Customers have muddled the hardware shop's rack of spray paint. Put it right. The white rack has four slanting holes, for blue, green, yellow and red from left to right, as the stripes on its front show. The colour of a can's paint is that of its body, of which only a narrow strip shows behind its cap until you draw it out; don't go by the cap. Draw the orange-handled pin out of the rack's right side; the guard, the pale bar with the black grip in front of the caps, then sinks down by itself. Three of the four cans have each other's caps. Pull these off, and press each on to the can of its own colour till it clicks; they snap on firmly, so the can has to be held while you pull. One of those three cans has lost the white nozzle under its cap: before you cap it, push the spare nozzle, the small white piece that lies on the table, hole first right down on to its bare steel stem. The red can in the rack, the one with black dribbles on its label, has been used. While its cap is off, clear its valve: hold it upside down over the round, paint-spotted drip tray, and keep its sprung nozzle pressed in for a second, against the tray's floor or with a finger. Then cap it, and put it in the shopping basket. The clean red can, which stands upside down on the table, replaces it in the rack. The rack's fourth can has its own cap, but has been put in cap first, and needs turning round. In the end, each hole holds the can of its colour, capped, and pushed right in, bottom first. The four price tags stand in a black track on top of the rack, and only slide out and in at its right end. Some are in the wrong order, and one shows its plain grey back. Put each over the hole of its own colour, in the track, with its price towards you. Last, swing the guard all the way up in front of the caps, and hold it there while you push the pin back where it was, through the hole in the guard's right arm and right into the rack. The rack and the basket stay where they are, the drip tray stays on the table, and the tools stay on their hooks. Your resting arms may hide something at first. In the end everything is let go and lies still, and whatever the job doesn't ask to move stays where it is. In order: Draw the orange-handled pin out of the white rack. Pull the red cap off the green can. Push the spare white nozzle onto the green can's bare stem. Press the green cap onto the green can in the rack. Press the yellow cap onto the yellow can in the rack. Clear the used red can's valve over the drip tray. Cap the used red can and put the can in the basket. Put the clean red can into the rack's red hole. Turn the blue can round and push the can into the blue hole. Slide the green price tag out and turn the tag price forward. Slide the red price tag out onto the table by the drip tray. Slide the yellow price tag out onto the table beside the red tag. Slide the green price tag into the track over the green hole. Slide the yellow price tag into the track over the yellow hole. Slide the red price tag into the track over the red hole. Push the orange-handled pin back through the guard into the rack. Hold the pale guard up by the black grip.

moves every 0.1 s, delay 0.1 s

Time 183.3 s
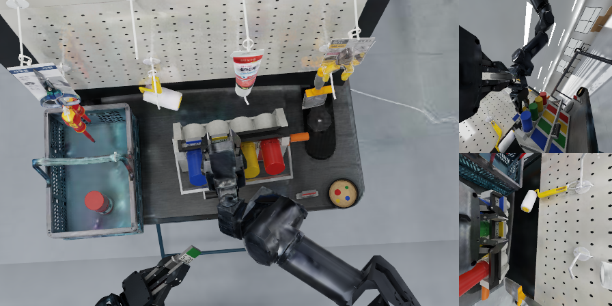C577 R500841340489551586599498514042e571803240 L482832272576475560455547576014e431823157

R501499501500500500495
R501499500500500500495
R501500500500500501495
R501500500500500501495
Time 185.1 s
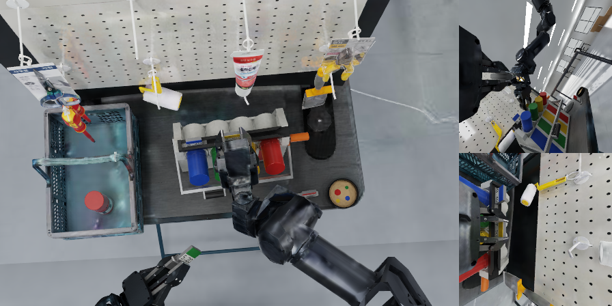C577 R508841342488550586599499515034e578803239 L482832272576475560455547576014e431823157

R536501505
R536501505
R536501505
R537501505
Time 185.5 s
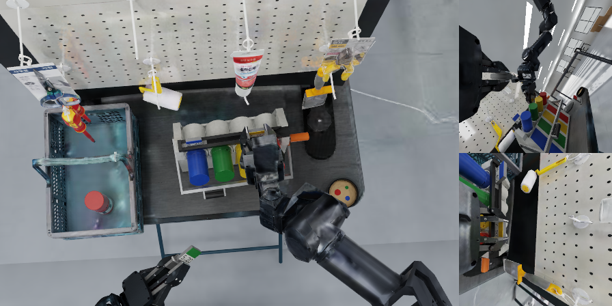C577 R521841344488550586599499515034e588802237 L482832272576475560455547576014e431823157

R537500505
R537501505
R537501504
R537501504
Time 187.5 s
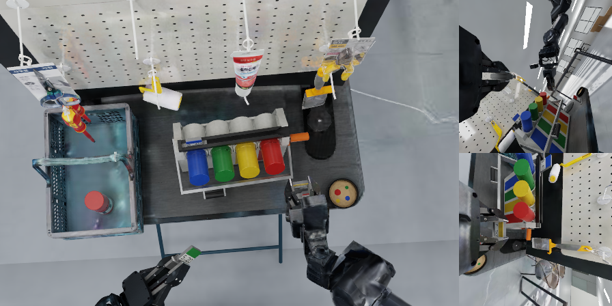C577 R543859317488550586599499514034e610808213 L482832272576475560455547576014e431823157

R483536496
R483536498
R488523498
R488523499e481512497
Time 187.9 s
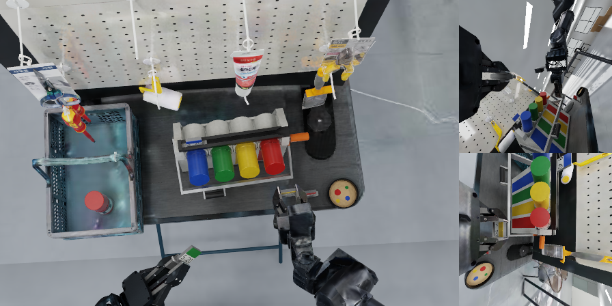C577 R538872315488550586599499514034e602813213 L482832272576475560455547576014e431823157

R487528502
R484537499
R488523498
R492523500
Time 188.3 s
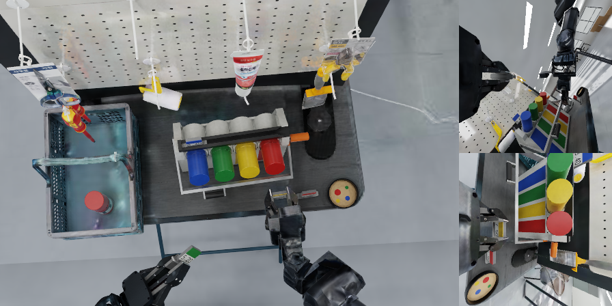C577 R534882316488550586599499514034e594818212 L482832272576475560455547576014e431823157

R495530503
R495525500
R494516500
R497513502
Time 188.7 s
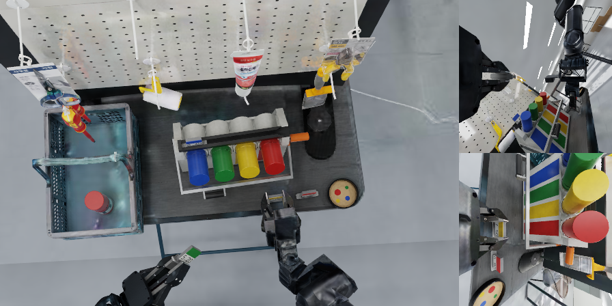C577 R532892316488551585599499514034e587820213 L482832272576475560455547576014e431823157

R499509501500500501520
R497503500500500501520
R498500500500500500514
hold
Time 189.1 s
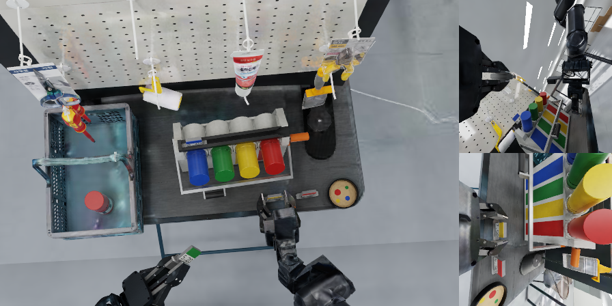C577 R532895316488550585599500514050e585821213 L482832272576475560455547576014e431823157

hold
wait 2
R500496494
R501493489
R503487477499500501500
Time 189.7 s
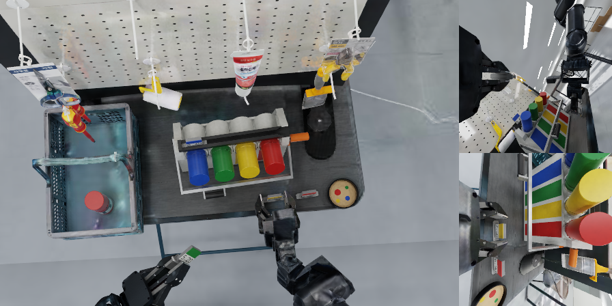C577 R531893315488550586599500514053e586820212 L482832272576475560455547576014e431823157

R504482469498500502500
R500473469494499508500
R498467472490499512500
R497458479490500513500
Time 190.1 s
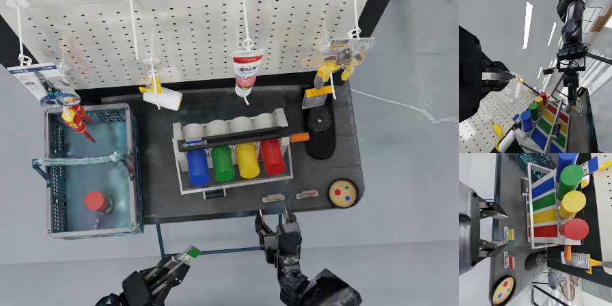C577 R530884304483555582599509514053e597819206 L482832272576475560455547576014e431823157

R495457480490500514500e525490486
R494456480490500515500e521491487
R494458479489500515500
R493459479489499514500
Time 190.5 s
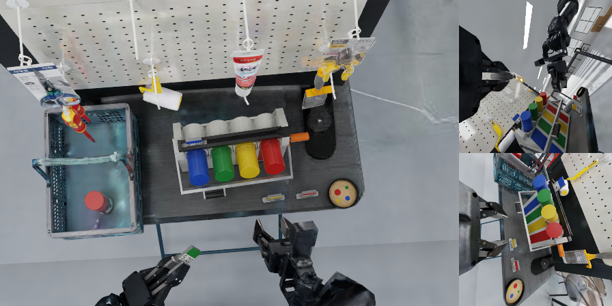C577 R527867295470563572594533511053e607814202 L482832272576475560455547576014e431823157

R494457481490500514500
R493457481490500514500
R493458480489500515500
R493458481489500515500
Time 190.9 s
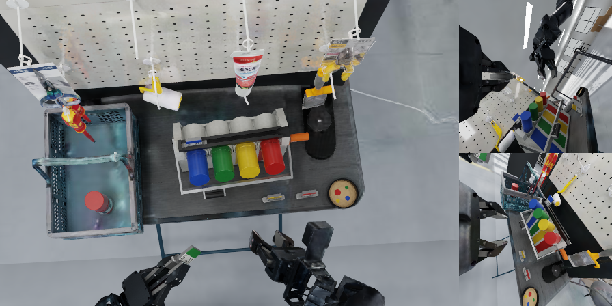C577 R523849286455566560584554504053e614810200 L482832272576475560455547576014e431823157

R492459481490500514500
R485464483490500514500e499502496
R478470484489500515500e491509497
R470479487490500515500
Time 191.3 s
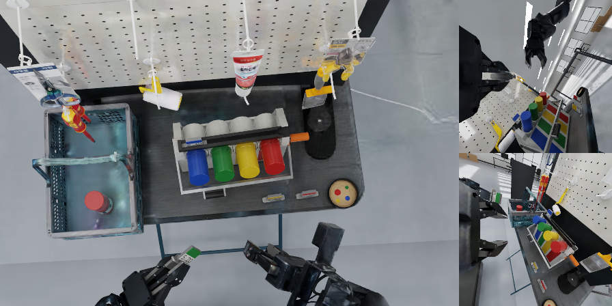C577 R517833278441564549571570493053e616808199 L482832272576475560455547576014e431823157

R468486491491500513500
R471492493492500510500
R476494496494500508500
R479495496495500507500
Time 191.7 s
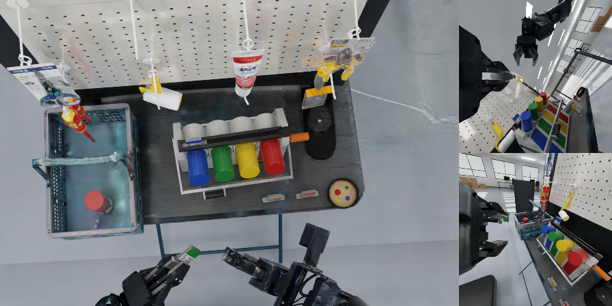C577 R506828274431559542559580484053e609814200 L482832272576475560455547576014e431823157

R482496497496500506500
R485497497496500505500
R488498498497500504500
R490498499497500504500
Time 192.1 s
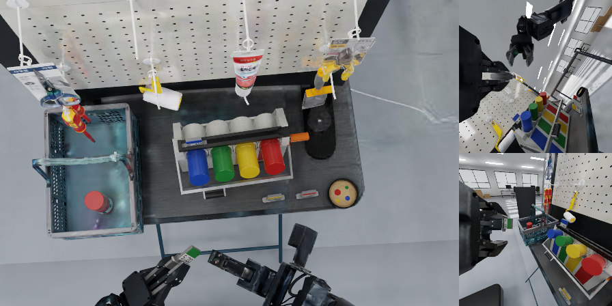C577 R499826272426556538552583480053e604817200 L482832272576475560455547576014e431823157

R492499499498500503500
R493499500498501503500
R493499500498501503500
R492500499498500503500
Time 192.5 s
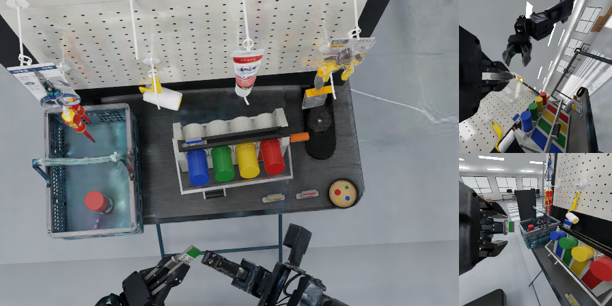C577 R496825272424554537549584478053e602818200 L482832272576475560455547576014e431823157

R494500498
R498501499
R500501500
hold
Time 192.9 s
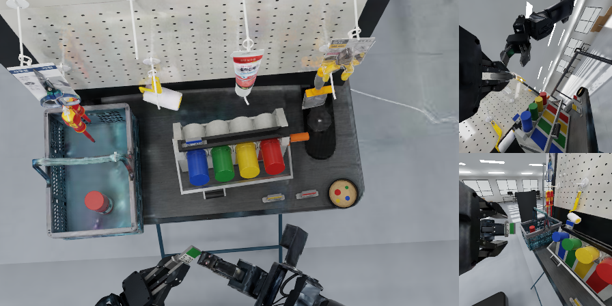C577 R494825271423553536547585477053e600819200 L482832272576475560455547576014e431823157

hold
R496503503
R492505506
R484509510
R479511514499499500500 Le491497502
R480510511 Le489497503
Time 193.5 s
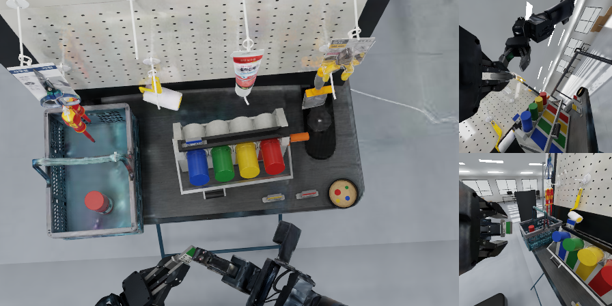C577 R490829274423553535547585476053e597820202 L482832272576475560455547576014e430822157

R484506510
R491503505501500500460
R497500502500500500460
R500500501500500500460
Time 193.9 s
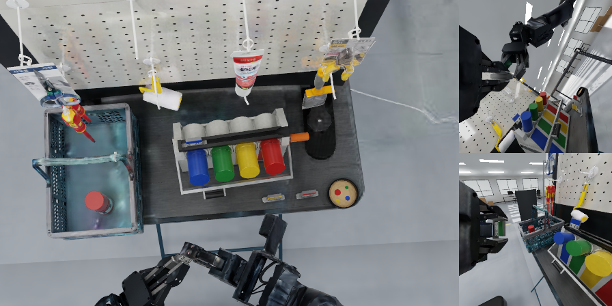C577 R485831277423553535547585476038e592821206 L482832272576475560455547576014e428822157

R500500501500500500467
R500500501500500500467
R500500501500500500467
L500500500500500500523
L500500500500500500523
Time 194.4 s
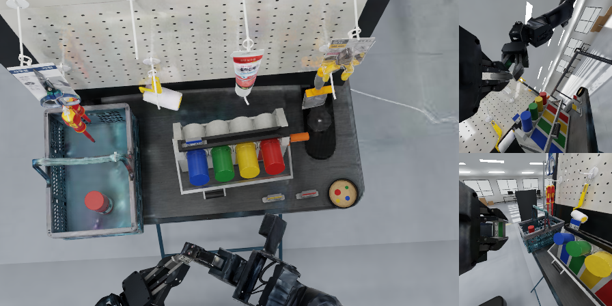C577 R485831277423553535547585476034e592821206 L482832272576475560455547576015e428822157

L500500499500501500519
L500500499500501500506
hold
hold
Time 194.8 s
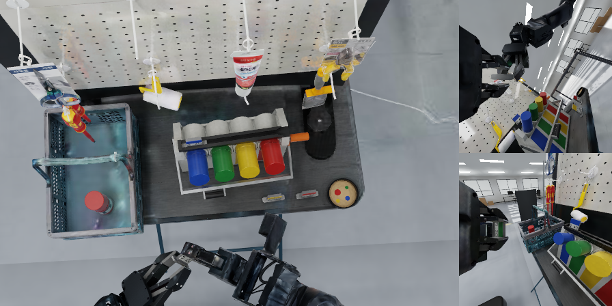C577 R485831277423553535547585476034e593821206 L482832272576475560456547577035e427822157

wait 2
R511497509 L498501498
R523494518501500499490 L495502496
R533495525506502493490 L489504492
R534498523509501489490 L485506489
R524498515507500491490 L488506492
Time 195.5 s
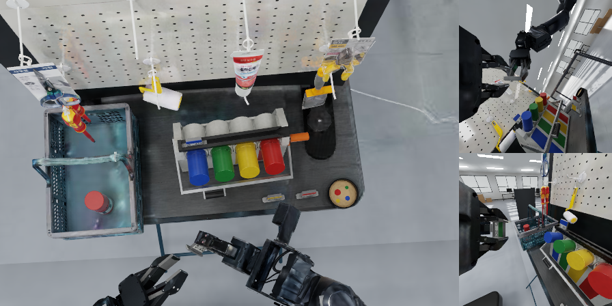C577 R493830283425555537552583479034e597818209 L479833269577474559456546577035e426821156

R525498517508501490490 L488506491
R529499519510501488490 L486505489
R524498516508501490490 L488505491
R525498516508500490490 L492504494
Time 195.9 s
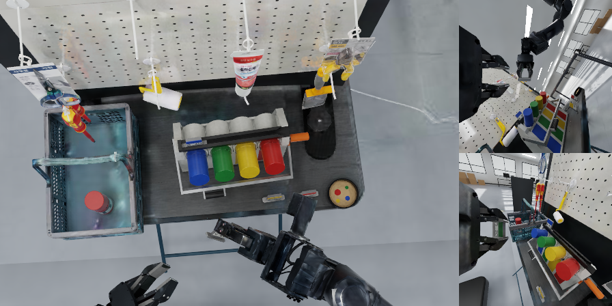C577 R503829290434561544563577488034e602813212 L474834266577474559456547577035e425819153

R528498517509500488490 L494503496
R525498516508501490490 L496502497
R525498516508501490490 L498501498
R529499519509500488490
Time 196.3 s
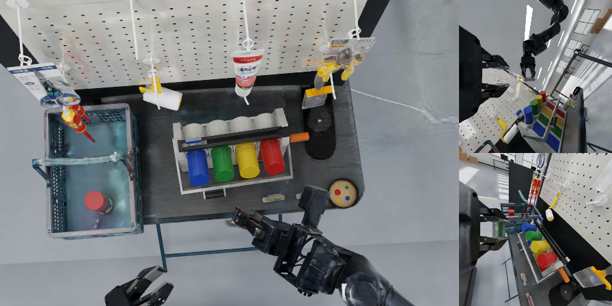C577 R513829296443564551573568496034e607809214 L473835264576475559456547577035e424818152

R523498516507500490490
R522500519508501490490
R525502523510501487490e504494505
R520502518507501490490
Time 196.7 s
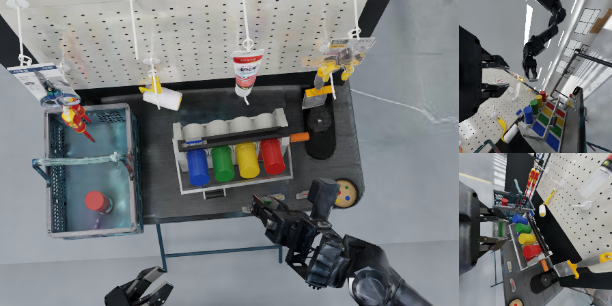C577 R522829303453566559583556504034e610806217 L472835264576475559456547577035e424818152

R516502521507501491490
R519505527509500488490
R515504521507500491490
R514503523507501491490
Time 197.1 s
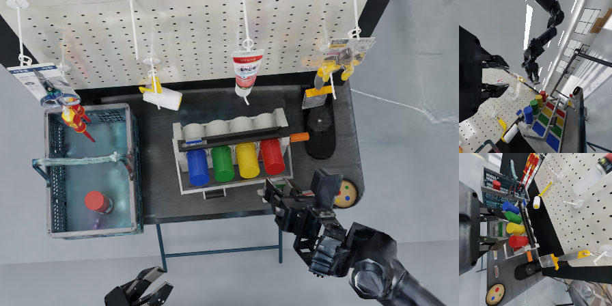C577 R529831313463565567590542509034e610804219 L472835264576475559456547577035e424818152

R517506528509501488490
R513504522507500491490
R512504521507500491490
R516506527509500488490
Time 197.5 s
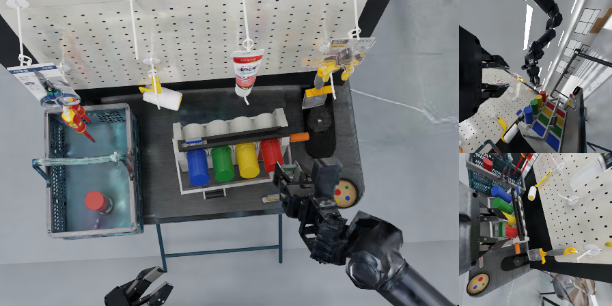C577 R535833322473561574595528512034e609802223 L472835264576475559456547577035e424818152

R512505521507500491490
R512503523507501491490
R515505527509501489490
R511504521507500491490
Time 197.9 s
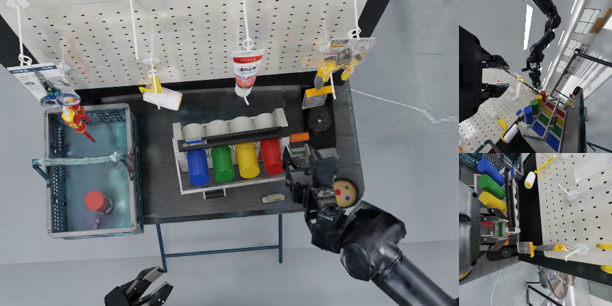C577 R541835332482556581598512514034e608801226 L472835264576475559456547577035e424818152

R506504519504500494490
R503504521504500495490
R502503519504500496490
R500502510
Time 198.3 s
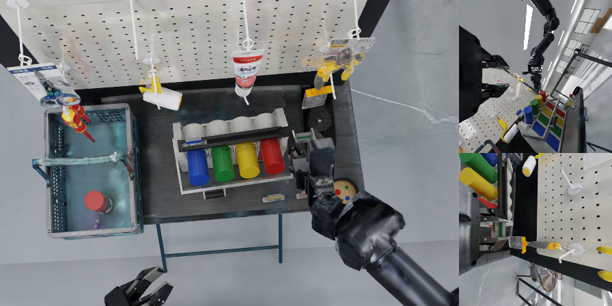C577 R544837341487551585599501514034e605800229 L472835264576475559456547577035e424818152

R498502508
R497504509
R496504508
R497503507
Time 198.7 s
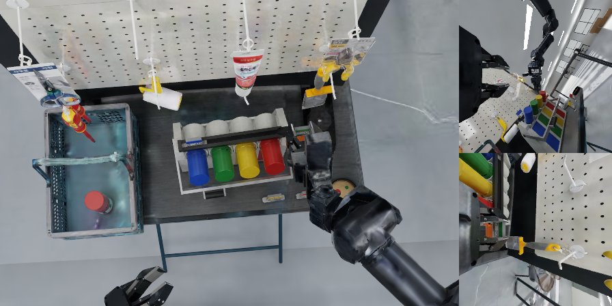C577 R544839344488550585599500514034e602800231 L472835264576475559456547577035e424818152

R498502505
R498503503
R498506501
R499508500
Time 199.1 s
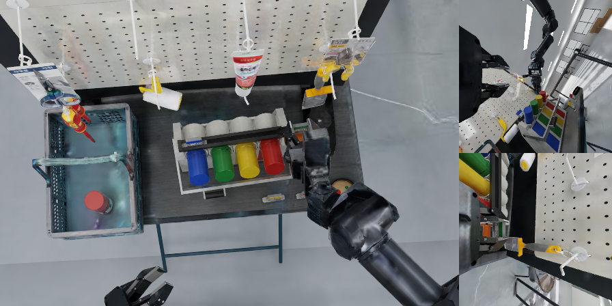C577 R543840346488550586599500514034e600800232 L472835264576475559456547577035e424818152

R500506500
R500504499
R500504499
R500504499
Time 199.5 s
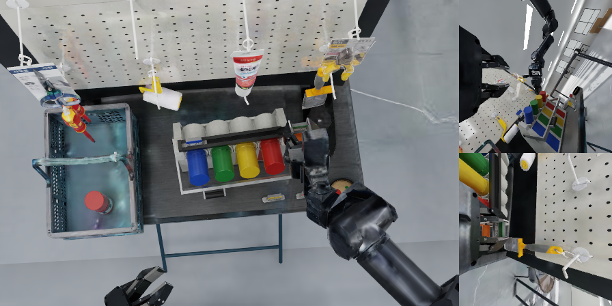C577 R543840346488550586599501514034e600801232 L472835264576475559456547577035e424818152

R500504498
R500503498
R500503498
R500504498
R500504498
R500504498
R500504498
R500504498
R500503498
R500503498
R497502499499500499508
R493502499
R488502498
R485502497
R480502497
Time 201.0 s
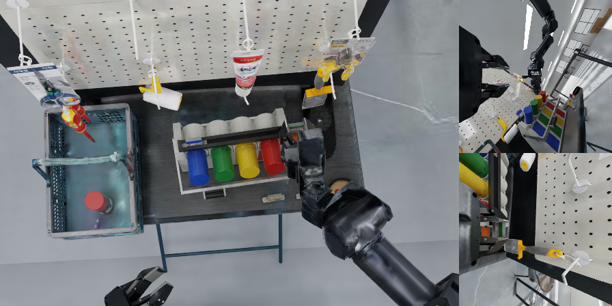C577 R541840346489550586599500513034e598801233 L472835264576475559456547577035e424818152

R477502496
R472501495
R470501495
R469501495500499501500
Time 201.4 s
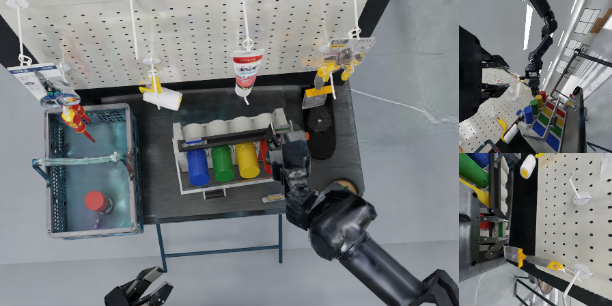C577 R533841345489550586599499513034e594802234 L472835264576475559456547577035e424818152

R469501495
R470501495
R469500495
R469500496499499501500
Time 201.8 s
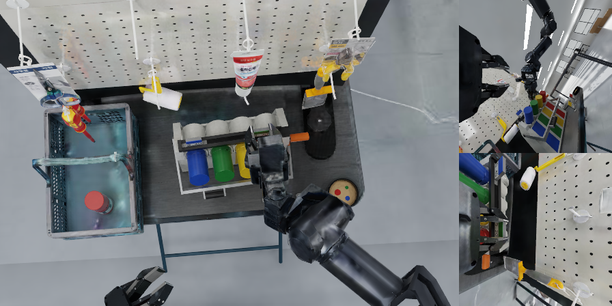C577 R521841343488550586599500513034e586804236 L472835264576475559456547577035e424818152

R469500496
R470500496
R470500495
R471499495
